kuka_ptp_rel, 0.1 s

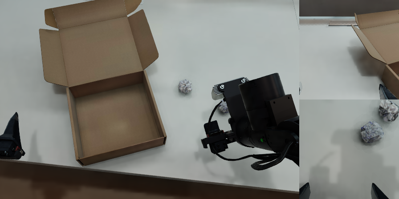R joints 25 78 50 -36 2 1, 293 -178 72, 38 16 -91, 39 -92 1, 69. L joints -4 1 5 -13 -6 0, 241 306 140, 98 5 -20, 5 -100 -1, 88. Camera 77 -25 600, 46 5 -89, 10 -99 0

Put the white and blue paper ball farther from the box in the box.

R: PTP_REL {A1 -0.95, A2 1.29, A3 0.65, A4 0.54, A5 -0.64, A6 -0.34}
R: GRIP(68.1)
